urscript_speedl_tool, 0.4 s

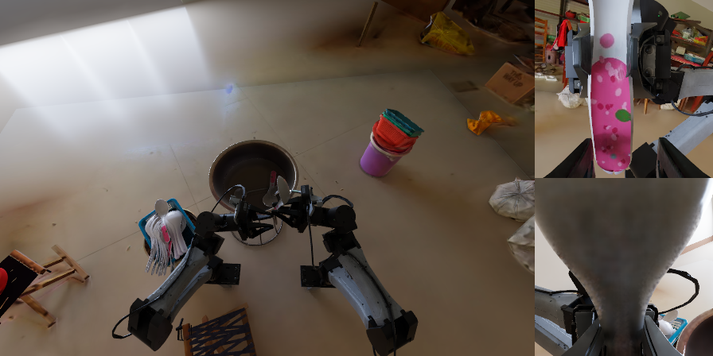R 27 606 265, -98 -16 11, 8 20 98, 23. L 6 658 248, 99 -16 -1, -4 -21 -98, 39. Camera 1352, 0 85 52, 100 0 0

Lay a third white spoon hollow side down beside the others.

speedl(in_tool([0.000, -0.030, -0.040, 0.03, -0.60, -0.06]), a=5) # right
rq_move(255) # right
speedl(in_tool([-0.001, -0.011, -0.056, -0.02, -0.07, 0.05]), a=5) # left
rq_move(151) # left
